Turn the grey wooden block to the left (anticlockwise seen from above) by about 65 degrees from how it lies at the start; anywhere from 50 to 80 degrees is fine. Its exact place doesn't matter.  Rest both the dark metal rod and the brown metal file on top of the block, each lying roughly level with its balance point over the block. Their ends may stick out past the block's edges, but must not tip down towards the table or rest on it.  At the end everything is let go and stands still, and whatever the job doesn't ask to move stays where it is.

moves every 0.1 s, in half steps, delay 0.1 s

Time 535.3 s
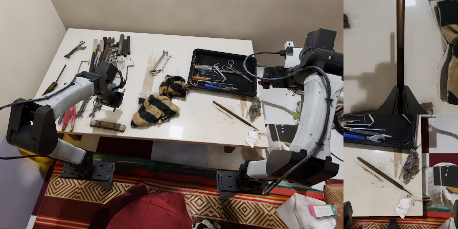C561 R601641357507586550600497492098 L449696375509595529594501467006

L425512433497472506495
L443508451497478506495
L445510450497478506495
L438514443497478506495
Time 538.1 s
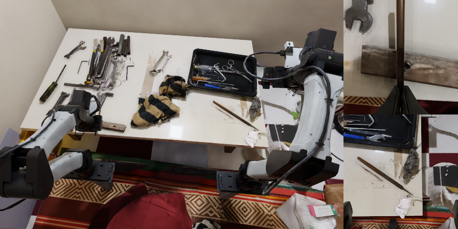C561 R601641357507586550600497492098 L426709353500596530600501496006

L498502496
hold
hold
hold
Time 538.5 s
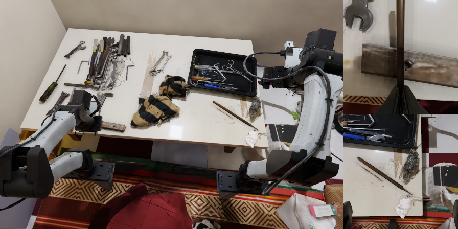C561 R601641357507586550600497492098 L426709352499596529600502496006

hold
L500500500500500500526
L500500500500500500526
L500500500500500500518
hold
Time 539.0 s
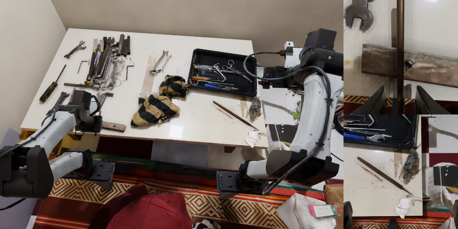C561 R601641357507586550600497492098 L426709352499596529600502496030

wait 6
R496530502500486500493 L500480498
R493560505500474500493 L500458500
R490558501498472500500 L499452510
R486558498500468502490 L494426535514498500500
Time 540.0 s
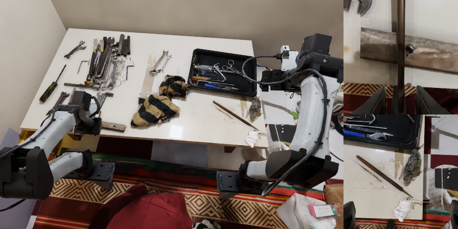C561 R601647358504587549600497498092 L425708349499597524600502495030

R484558502504462501490 L486414536512496500500
R482562500504462501495 L485410538512494500500
R482564502502460502491 L476410549514492500500
R482562502504460501491 L470416552510488499500
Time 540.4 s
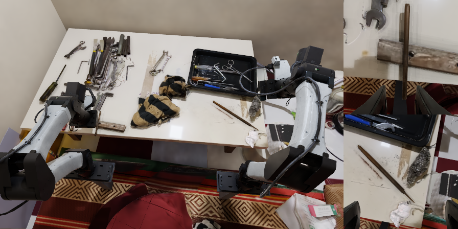C561 R600659358495587548599498513080 L423697353498596526600503498030

R482564500504460501500 L465416555510486499500
R484544500504468501500 L475438543508492499500
R484544500504468501491 L475436541508492499500
R486550504506466501491 L471432542506490499500
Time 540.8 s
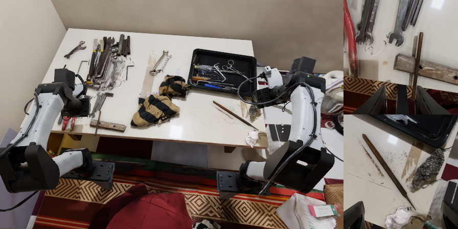C561 R599668358487587547595498530072 L418687359495596528600504505030

R484568502502462502495 L464418553510488499500
R486552502500470502500 L475436543510492499500
R486556502500468504491 L475436541510492499500
R486560504502466504491 L473432542508490499500
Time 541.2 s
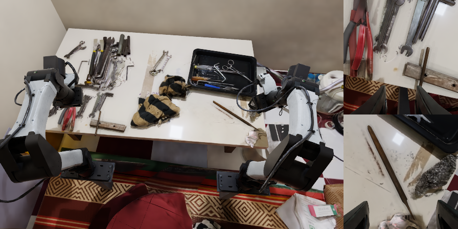C561 R598677359481587546590497544063 L413678364493595529599504511030

R484574504500464504495 L466420553510488499500
R486556502500470504500 L475438541510490499500
R486556500500470504491 L473438540508490499500
R486558502502468504491 L471434540506488497500
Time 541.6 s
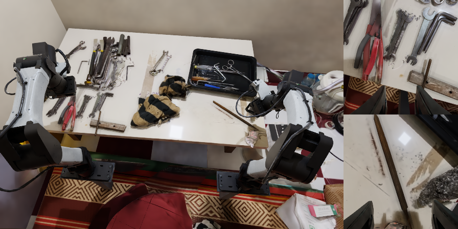C561 R597686360474587542583497556055 L408669370491595530598504517030

R484568500500466504495 L466426549510486499500
R486558498500470504500 L473438540510488499500
R486548500500476504493 L478448533508490499500
R486540502502480504493 L481454529508490497500
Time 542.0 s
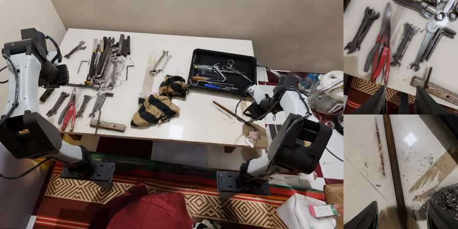C561 R596696360468587538574498568046 L403660375489595530598504521030

R486538500501482506500 L481458527508490497500
R486534498501484506500 L485464522508490497500
R486530500501486506500 L488468520506490497500
R486526498501488506500 L490470517506490497500
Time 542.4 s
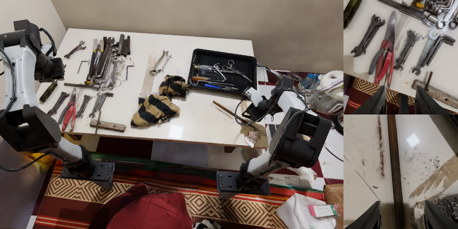C561 R596701361465587536569497573042 L400656378488594531597504524030

R486524498499490506500 L490472517506490497500
R486524498499490506500 L490472515506490497500
R486524498499490504500 L488474516506492497500
R488520498499492504500 L490478515506492499500
